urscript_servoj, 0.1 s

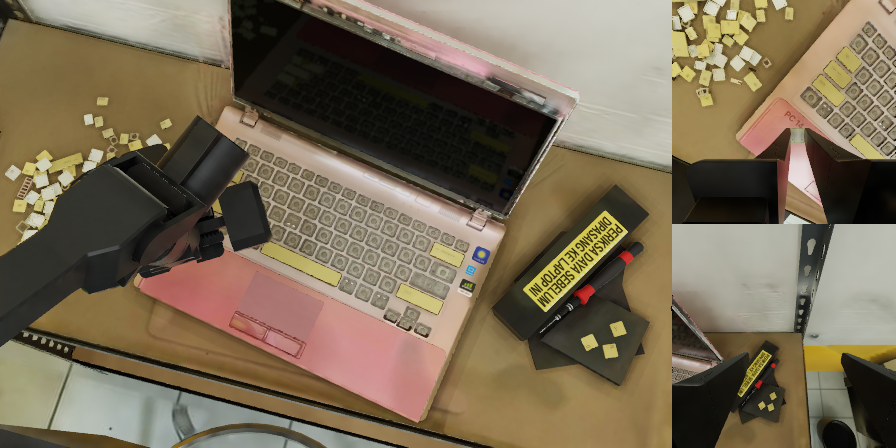R joints 0 71 73 -44 -1 0, 356 -311 263, 74 1 -67, 0 -100 -1, 85. L joints -24 94 64 -51 -8 -54, 300 204 64, 20 7 -98, 51 -86 5, 11. Camera 127 -4 877, 27 7 -96, 25 -97 0
servoj([-0.0070, 1.2434, 1.2748, -0.7668, -0.0146, 0.0032]) # right
rq_move(3) # right
servoj([-0.4124, 1.6402, 1.1124, -0.8835, -0.1411, -0.9428]) # left
rq_move(221) # left

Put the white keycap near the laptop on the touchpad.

servoj([-0.6350, 1.7312, 1.1669, -0.8276, -0.1308, -0.7341]) # left
rq_move(230) # left
